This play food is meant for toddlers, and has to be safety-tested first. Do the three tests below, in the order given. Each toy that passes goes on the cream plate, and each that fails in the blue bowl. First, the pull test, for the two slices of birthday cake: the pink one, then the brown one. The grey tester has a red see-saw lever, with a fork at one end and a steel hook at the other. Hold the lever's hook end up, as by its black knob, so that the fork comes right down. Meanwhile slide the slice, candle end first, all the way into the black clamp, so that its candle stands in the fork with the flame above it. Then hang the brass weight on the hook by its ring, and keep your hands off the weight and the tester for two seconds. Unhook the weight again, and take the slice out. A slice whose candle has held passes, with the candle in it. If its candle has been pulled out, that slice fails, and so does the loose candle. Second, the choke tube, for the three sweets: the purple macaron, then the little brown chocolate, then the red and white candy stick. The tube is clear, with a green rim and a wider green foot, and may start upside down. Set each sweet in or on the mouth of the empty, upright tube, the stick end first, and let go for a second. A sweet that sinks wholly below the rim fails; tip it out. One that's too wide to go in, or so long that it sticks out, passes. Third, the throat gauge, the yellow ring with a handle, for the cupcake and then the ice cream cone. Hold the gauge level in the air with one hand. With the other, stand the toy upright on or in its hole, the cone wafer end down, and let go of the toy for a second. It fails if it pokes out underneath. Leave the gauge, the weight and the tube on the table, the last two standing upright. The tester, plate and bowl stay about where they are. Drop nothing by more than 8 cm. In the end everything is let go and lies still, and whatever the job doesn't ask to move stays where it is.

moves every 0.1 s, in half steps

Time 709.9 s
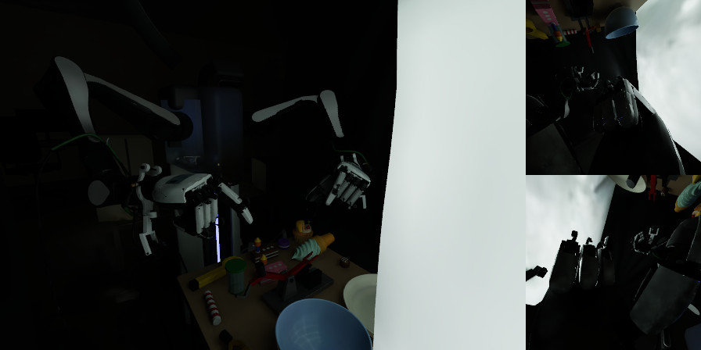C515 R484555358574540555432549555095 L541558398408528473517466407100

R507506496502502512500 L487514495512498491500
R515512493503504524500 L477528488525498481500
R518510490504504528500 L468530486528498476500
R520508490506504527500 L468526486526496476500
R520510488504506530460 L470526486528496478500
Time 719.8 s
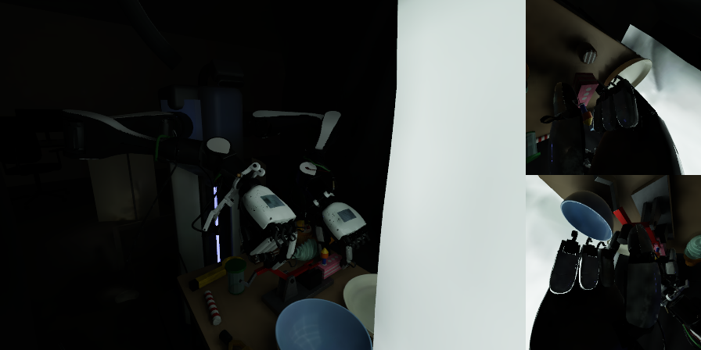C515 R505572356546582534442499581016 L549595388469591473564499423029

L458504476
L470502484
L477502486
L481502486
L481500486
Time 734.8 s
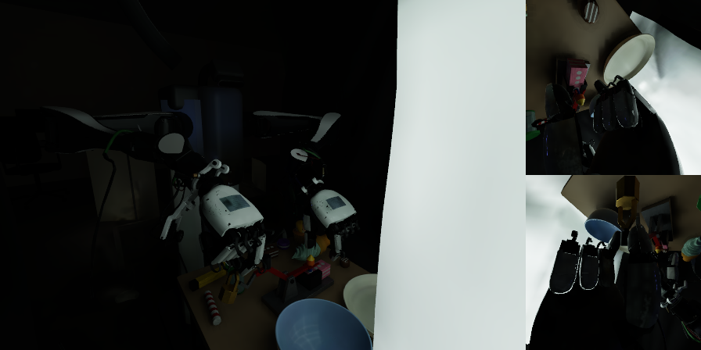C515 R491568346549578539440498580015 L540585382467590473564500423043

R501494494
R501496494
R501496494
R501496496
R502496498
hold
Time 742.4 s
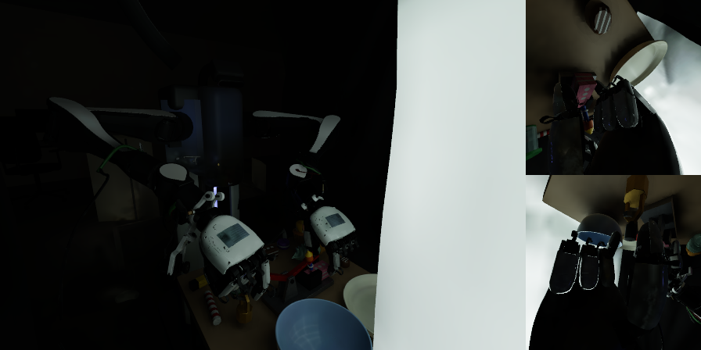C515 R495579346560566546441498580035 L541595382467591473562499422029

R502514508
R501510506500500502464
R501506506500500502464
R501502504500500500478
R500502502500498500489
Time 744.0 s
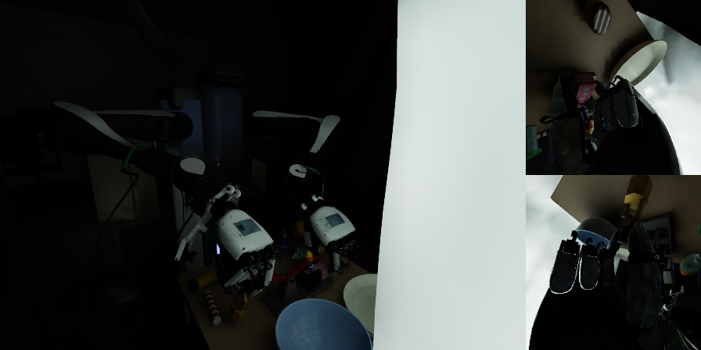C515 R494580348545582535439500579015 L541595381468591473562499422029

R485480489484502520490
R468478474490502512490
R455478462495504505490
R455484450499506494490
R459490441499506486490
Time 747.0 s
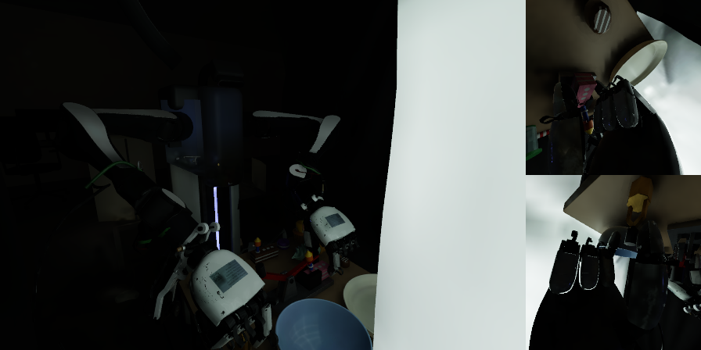C515 R495587330560567543441501581035 L541595381467591473562499422029

hold
hold
R493482495 L519500512
R486462491500500498500 L536498527
R480450490497500496500 L549500537
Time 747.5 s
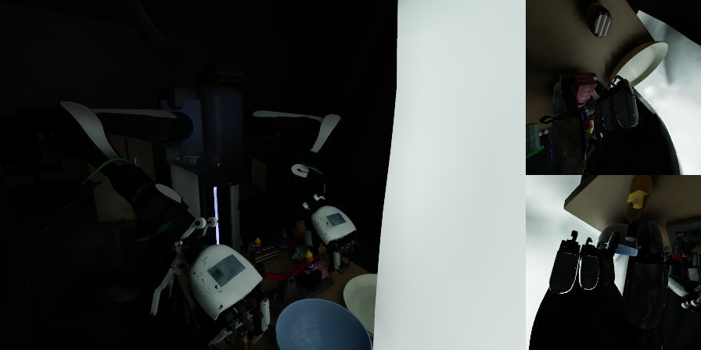C515 R494583329559567544440501580035 L542596383465590472562500421029

R474450493493502497500 L560500543
R465456509492502502500 L555494540
R460462523491500506500 L550488534
R454462536490500512500 L537464521
R449460541491500514500 L526440507
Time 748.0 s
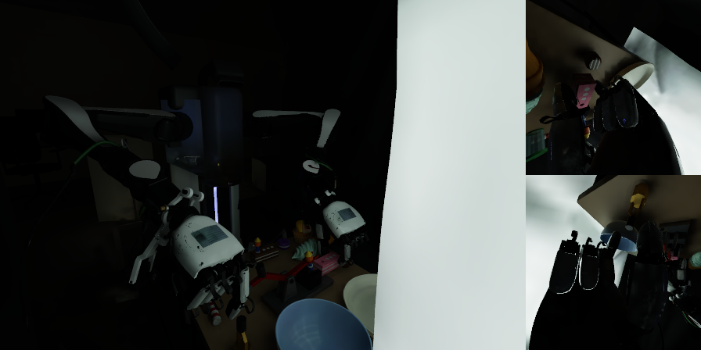C515 R484574333553576537437506578035 L550594392466591476562503422029

R454462544494500511500 L511420485493500497490
R457468538494498511500 L504412473493500497490
R459470531494498511500 L499410467494498499490
R473480518 L503438475492498500490
R472480522495500507500 L500440469491498498490
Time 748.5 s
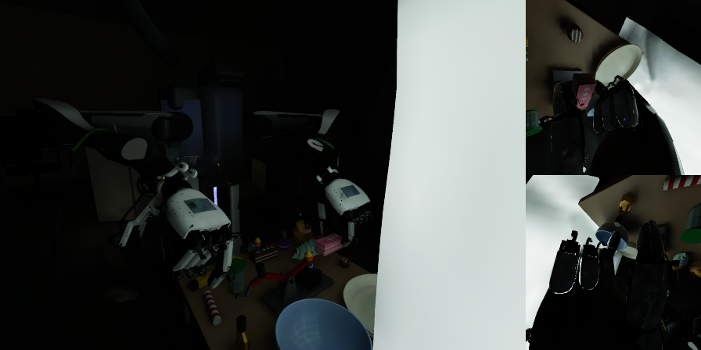C515 R476568340544583534435504576035 L550579388466591476562502421029

R461476529493496514500 L497434468
R457470538493494514500 L494418454493498497490
R470478525497498507500 L494440460492500500490
R470480523497498507500 L488456451494500499490
R462478524494496509500 L485460440
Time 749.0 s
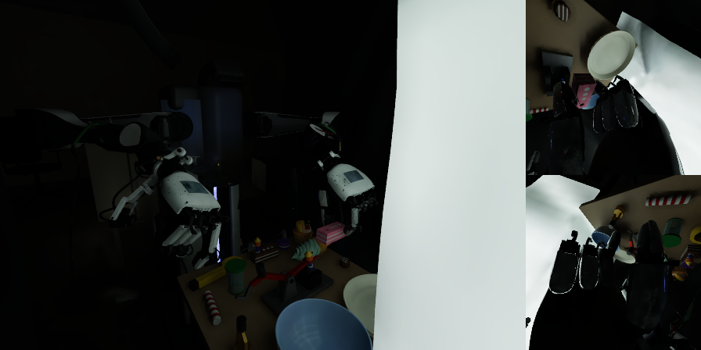C515 R469563346534589531431501572035 L549569383466591475563502422029

R460474533494494509500 L478454425
R474484522497498505500 L482464442493502497490
R489494508 L480478443495502497490
R496498501 L480486433
L481488420
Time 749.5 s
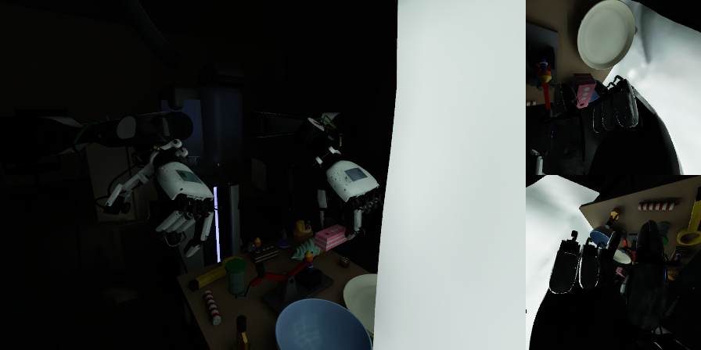C515 R464560350530591530429500570035 L544564368467591475563502423029

L479486439
L475486440
L477486429
L477486419
L479486441
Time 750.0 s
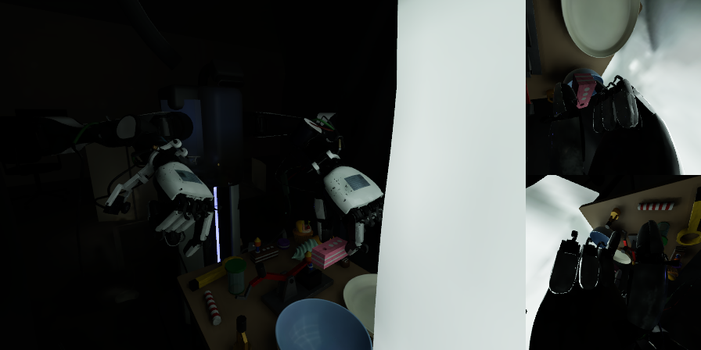C515 R464560350530591530429500570035 L540564355467591475563502423029

L475490440
L477496431
L477498419495500497490
L480494443
L478512452
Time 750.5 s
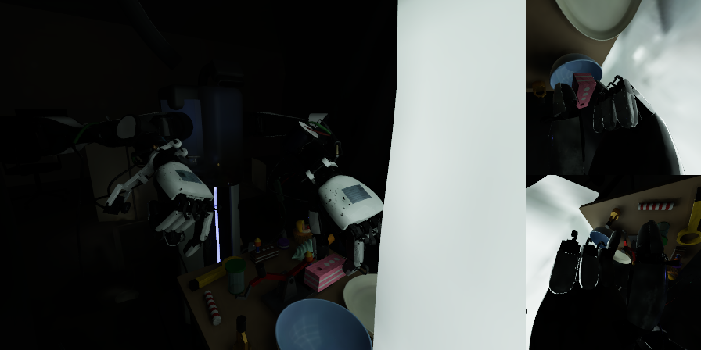C515 R464560350530591530429500570035 L534566341466590474563501422029

L481532449
L486544444
L488526462
L487530468
L491538465
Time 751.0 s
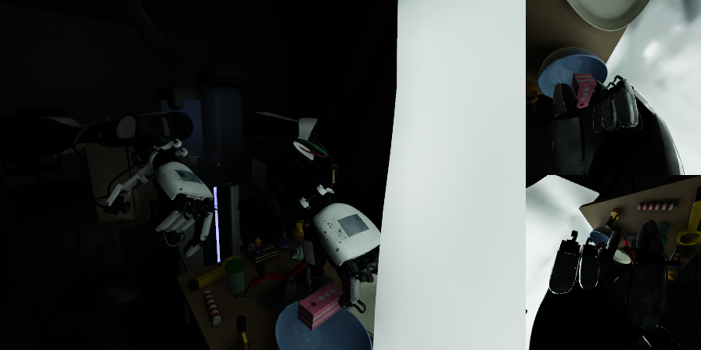C515 R464560350530591530429500570035 L531576332466590473563501422029

L493544467
L494544481
L497532486
L502522489
L504506491
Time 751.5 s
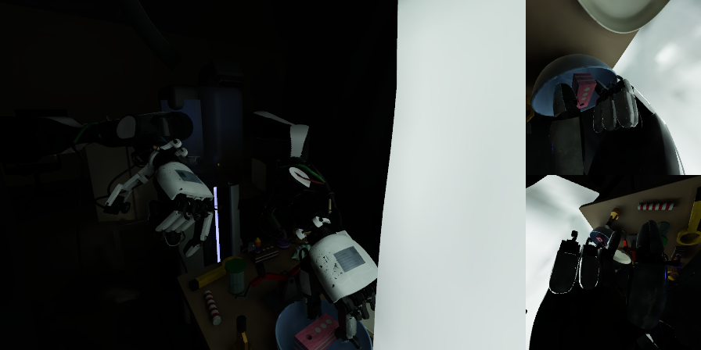C515 R464560350530591530429500570035 L529587330466590474563501422029

L507504492
L504502491
L507504492
L507504494
L507504494
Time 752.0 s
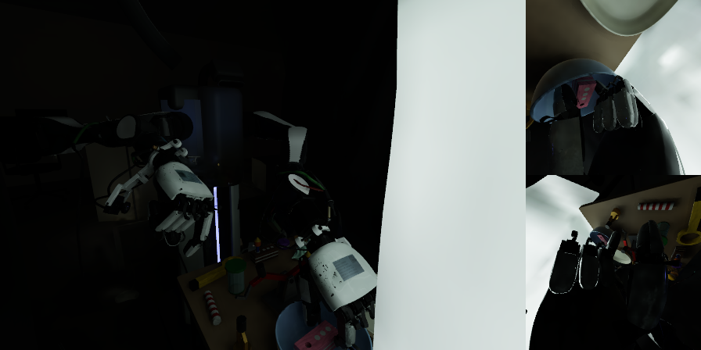C515 R464560350530591530429500571035 L529591329466590474563501422029

L507504494
L507502492
L505496493497500496516
L505488493497500496516
L505486493497502496513
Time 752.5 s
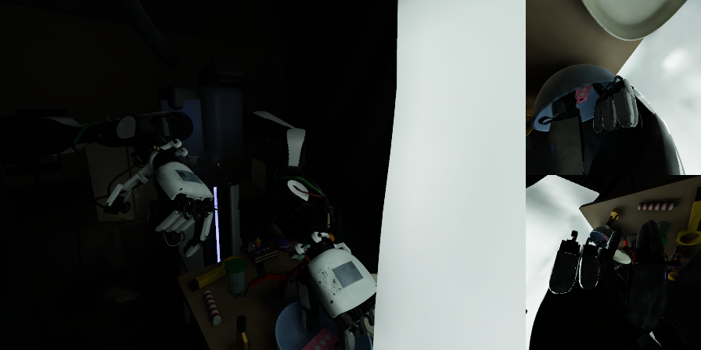C515 R464560350530591530429500571035 L529593330466590474563501422032

L507486492497500496508
L509486494497500496506
L505490495498500498506
L504494497500500500505
L502498500500500500505
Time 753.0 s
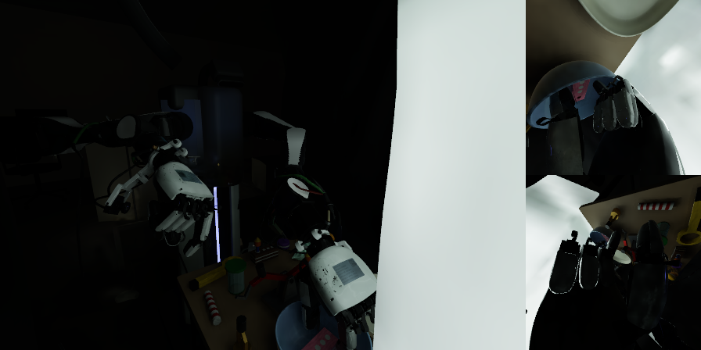C515 R464560350530591530429500571035 L530592329467591473562500422035

L502498500500500500505
L502500500500500500505
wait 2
L502472502
L505446503
L505424505
L510418510497498496500
